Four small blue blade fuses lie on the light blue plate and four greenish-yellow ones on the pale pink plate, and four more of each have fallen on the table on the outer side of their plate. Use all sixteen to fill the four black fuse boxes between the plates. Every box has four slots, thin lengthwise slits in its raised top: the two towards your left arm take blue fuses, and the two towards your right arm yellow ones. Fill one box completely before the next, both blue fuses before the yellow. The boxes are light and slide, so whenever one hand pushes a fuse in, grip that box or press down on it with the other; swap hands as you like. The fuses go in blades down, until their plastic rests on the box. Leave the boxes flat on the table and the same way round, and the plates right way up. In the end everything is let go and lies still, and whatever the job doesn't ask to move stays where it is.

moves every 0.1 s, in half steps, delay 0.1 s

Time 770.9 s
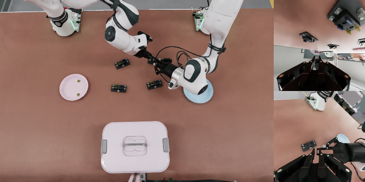C570 R523731387561579513562463431019e399614422 L523735387438539568427503432016e598620412

hold
hold
hold
hold
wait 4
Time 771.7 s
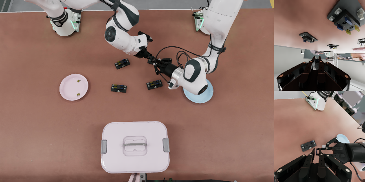C570 R524731387561578512562463431019e400615421 L523735387438539568427503432016e598620412

R498498500500500500482
R496498501500500500482
R496498501500500500482
hold
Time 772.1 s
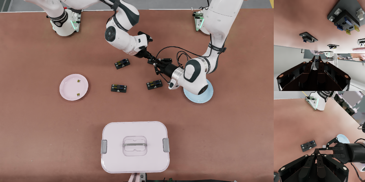C570 R524731387561578512562463431003e400615421 L523735386438539568427503432016e598619412

hold
hold
hold
hold
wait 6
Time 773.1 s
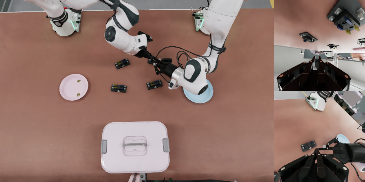C570 R524731387561578513562463431003e399615421 L523734387438539568427503432016e598619412

L498500500502500500514
L498500500502500500513
L498500500502500500513
L500500500502500500506
